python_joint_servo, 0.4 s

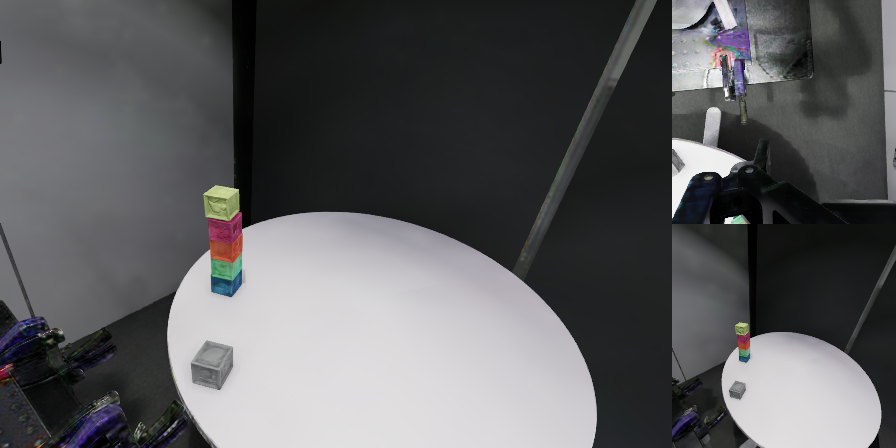R joints 10 -47 12 -145 20 92 20, 236 181 467, -17 17 -97, 9 98 15, 88. Camera 120 -480 573, 75 47 -46, 59 -80 13
arm.servo_j([0.179, -0.817, 0.202, -2.530, 0.357, 1.610, 0.356])
arm.gripper.move(0.088)

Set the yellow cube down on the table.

arm.servo_j([0.149, -0.666, 0.191, -2.503, 0.303, 1.737, 0.264])
